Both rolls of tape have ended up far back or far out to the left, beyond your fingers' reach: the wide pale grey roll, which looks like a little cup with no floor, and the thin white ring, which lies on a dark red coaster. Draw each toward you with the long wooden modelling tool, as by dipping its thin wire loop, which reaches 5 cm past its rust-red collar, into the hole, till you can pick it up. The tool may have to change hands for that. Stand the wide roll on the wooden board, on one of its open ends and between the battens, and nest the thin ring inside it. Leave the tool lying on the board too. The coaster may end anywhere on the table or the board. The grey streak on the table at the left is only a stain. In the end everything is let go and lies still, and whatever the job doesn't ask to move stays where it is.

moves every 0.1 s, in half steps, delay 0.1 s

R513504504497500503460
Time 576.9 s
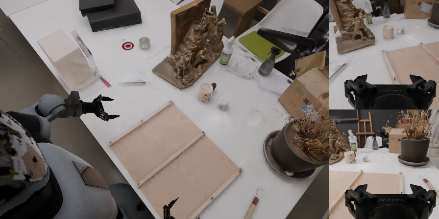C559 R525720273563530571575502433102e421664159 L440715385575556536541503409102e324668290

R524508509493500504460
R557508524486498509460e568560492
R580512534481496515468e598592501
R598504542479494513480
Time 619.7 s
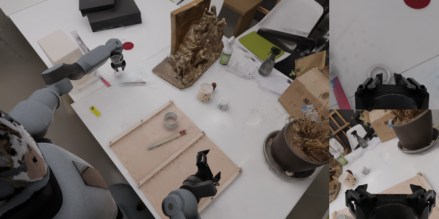C559 R553707316555554563544546422101e542647185 L421759487491594533596499528018e382667386

L504504498500500500482
L504504498
L503504497
L503504497
L503502497
L503502497
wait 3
L501502499499500501524
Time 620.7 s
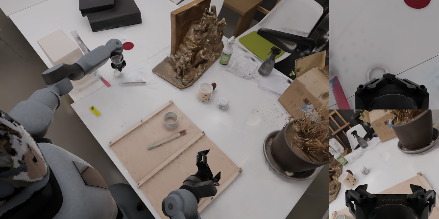C559 R553707316555554563544546422101e542647185 L421760487491594533596500528002e383667386

L501502499499500501524
L503502500500500500519
L499500501500500500506
L497496503
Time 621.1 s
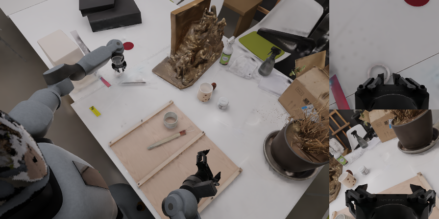C559 R553707316555554563544546422101e542647185 L422760486490594533596500528022e383667386

L497496503
L497496503
L497500503
L497504500
L497508497
L498510496
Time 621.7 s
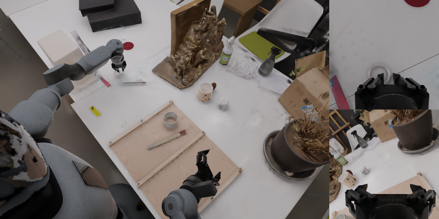C559 R553707316555554563544546422101e542647185 L422761487491594533596500528022e383667386

L497508497500500500477
L499504499500500500477e496492504
L500502500500500500486e497490503
L500502500500500500494
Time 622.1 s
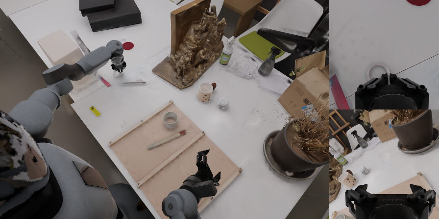C559 R553707316555554563544546422101e542647185 L421762486491594533596500528006e383666387

L500502500500500500494
L500502500500500500494
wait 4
L500482500
L500462500
L521440489
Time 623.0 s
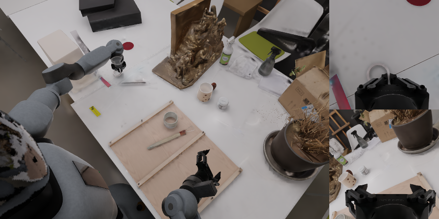C559 R553707316555554563544546422101e542647185 L421759486490594532596500528006e381665387

L540432475498502496494
L579440451497506492494
L597450437498506490494
L609458427497508489494e496494502
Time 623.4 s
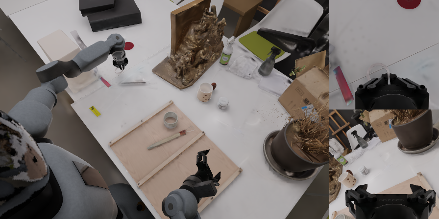C559 R553707316555554563544546422101e542647185 L436746475495595530596496527006e378663387

L608458426495508490494e502492504
L600458429495508490494
L604458427497508489494
L602466420495508490494
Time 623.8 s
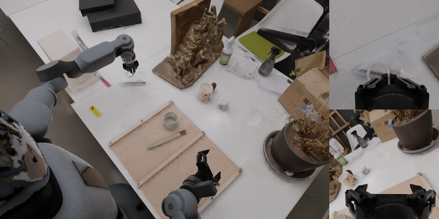C559 R553707316555554563544546422101e542647185 L452740463501596527597492524006e379663387

L603468416495508490494
L596474412495506490494
L593478409495506487494e517500502
L589484405495506487494e516498504
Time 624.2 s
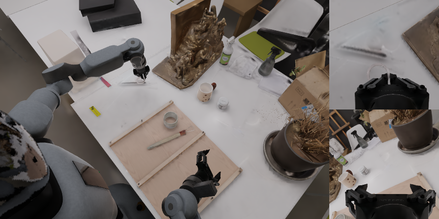C559 R553707316555554563544546422101e542647185 L472736445510597523597485522006e384666387

L583486405497508492494
L583494397497508492494
L581498393495506490494
L573504390494506492494e523508499
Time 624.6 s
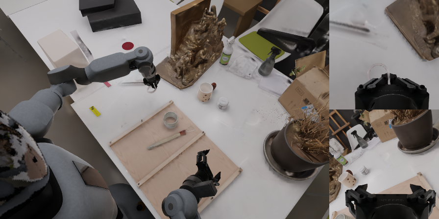C559 R553707316555554563544546422101e542647185 L488734426517597520596480519006e388668386

L571506389494508492494e525504499
L573504390495508490494
L574504389495506490494
L565506399497506492494
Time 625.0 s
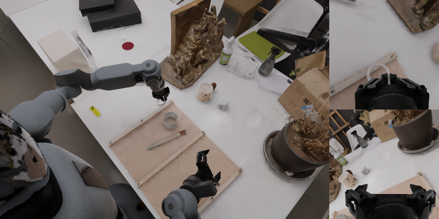C559 R553707316555554563544546422101e542647185 L503736404523596516595474517006e394671385

L555506409496506493494e532506498
L538504439497504494494e521490506
L526498464
L511498483
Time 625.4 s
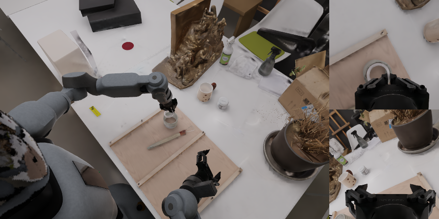C559 R553707316555554563544546422101e542647185 L511738391527595514595471515006e399673385

L507496490
L501496499
L501496499
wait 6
L503512500
L506524500
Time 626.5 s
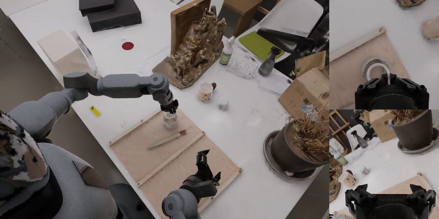C559 R553707316555554563544546422101e542647185 L512738390528595514594470515006e400673384

L503542500
L497554500e497496503
L494558500e497494503
L492554506
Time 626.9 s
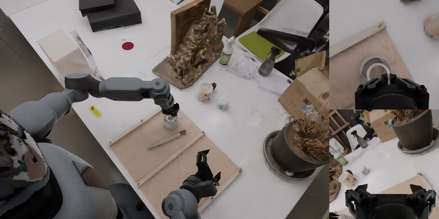C559 R553707316555554563544546422101e542647185 L513747389528595513594470514006e400674384

L493546507
L493544502
L497530500
L497520500
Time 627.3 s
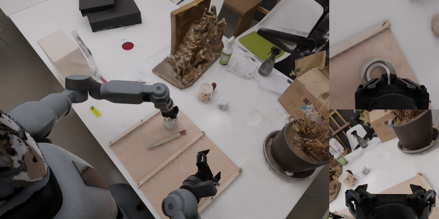C559 R553707316555554563544546422101e542647185 L512754390527595514594471515006e400675383

L499512501500500500514
L497508500500500500508
L496506502499500501505e499492504
L496504502e500492506
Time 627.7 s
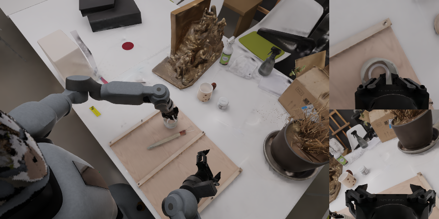C559 R553707316555554563544546422101e542647185 L513755389528595513595471514014e400675383

L496502504
L496504504
L497502503
hold
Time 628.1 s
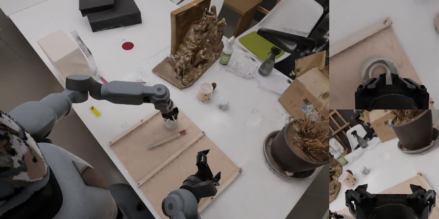C559 R553707316555554563544546422101e542647185 L512755390527595513595471515014e400674383

hold
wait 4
L500490500
L500480500
L496454499
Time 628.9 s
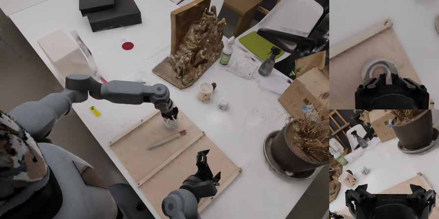C559 R553707316555554563544546422101e542647185 L512754390527595513595471515014e400673384

L493434496
L484418491506506497540
L474416478508510497540
L458418460517522499540
